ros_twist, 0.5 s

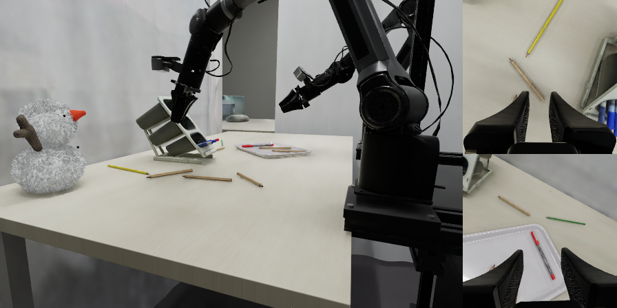R 300 -291 164, 84 14 -52, 36 -87 35, 42. L 457 164 145, 33 10 -94, 36 -93 2, 24. Camera 43 771 181, 40 -90 -18, -91 -40 0

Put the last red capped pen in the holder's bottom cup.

right_twist: {linear: {x: 0.081, y: -0.056, z: -0.083}, angular: {x: 0.05, y: 0.18, z: 0.38}}
right_gripper: {position: 0.022}
left_twist: {linear: {x: 0.007, y: 0.086, z: 0.032}, angular: {x: -0.03, y: -0.03, z: 0.17}}
left_gripper: {position: 0.024}
